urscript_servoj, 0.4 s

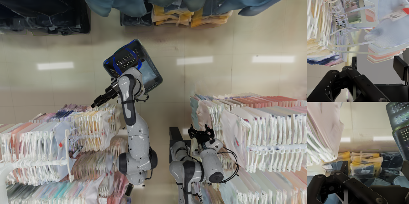R joints -5 -62 -6 -161 0 126 -11, 350 -252 995, 47 2 -88, -1 100 2, 87. L joints -36 29 39 -92 55 63 -27, 480 398 1051, -62 78 -2, 5 6 100, 62. Camera 624 6 1901, -14 4 -99, 0 -100 -4
servoj([-0.0909, -1.0861, -0.1057, -2.8079, -0.0046, 2.2060, -0.1999]) # right
rq_move(2) # right
servoj([-0.6366, 0.5138, 0.6811, -1.6132, 0.9535, 1.1076, -0.4626]) # left
rq_move(76) # left

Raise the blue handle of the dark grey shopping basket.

rq_move(0) # right
servoj([-0.6441, 0.4949, 0.6443, -1.7129, 0.9912, 1.2533, -0.5183]) # left
rq_move(75) # left
